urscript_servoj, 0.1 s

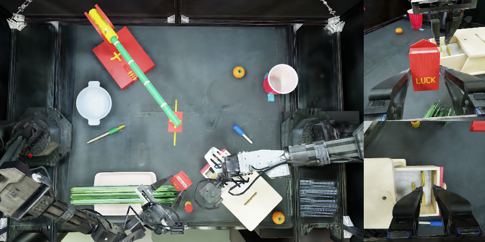R joints 12 -4 30 15 50 -42, -114 -128 121, -24 19 -95, 69 72 -3, 16. L joints -43 26 12 81 73 -127, -148 2 146, 61 -73 -30, -77 -64 -1, 49. Camera -6 4 1005, 6 -2 -100, 0 -100 2
servoj([0.2051, -0.0630, 0.5203, 0.2637, 0.8718, -0.7273]) # right
rq_move(188) # right
servoj([-0.7456, 0.4504, 0.2112, 1.4093, 1.2765, -2.2080]) # left
rq_move(54) # left

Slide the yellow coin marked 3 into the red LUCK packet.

servoj([0.2320, -0.0436, 0.4780, 0.2113, 0.9164, -0.6730]) # right
rq_move(186) # right
servoj([-0.7504, 0.4507, 0.2096, 1.4074, 1.2788, -2.2054]) # left
rq_move(232) # left
